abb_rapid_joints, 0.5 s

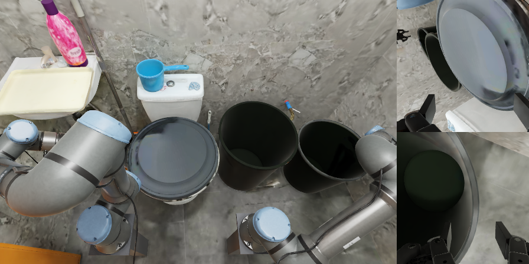R joints -147 -147 -65 -57 95 4, 333 -1031 538, 8 4 -100, -88 -47 -9, 52. L joints -24 -81 -125 -115 60 -92, 316 354 803, 20 -82 -54, 23 58 -78, 87. Camera -144 -29 1620, 55 -3 -84, -1 -100 2
T_ROB_R: MoveAbsJ [-147.3,-147.0,-65.4,-56.8,95.3,3.9], vmax, fine, tool0;
T_ROB_R: g_MoveTo 52.4;
T_ROB_L: MoveAbsJ [-23.6,-81.0,-125.1,-115.3,59.5,-91.8], vmax, fine, tool0;
T_ROB_L: g_MoveTo 87.3;

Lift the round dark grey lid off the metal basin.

T_ROB_R: MoveAbsJ [-147.6,-148.4,-66.0,-55.0,95.2,3.5], vmax, fine, tool0;
T_ROB_R: g_MoveTo 50.3;
T_ROB_L: MoveAbsJ [-24.2,-103.5,-134.7,-90.6,55.6,-109.1], vmax, fine, tool0;
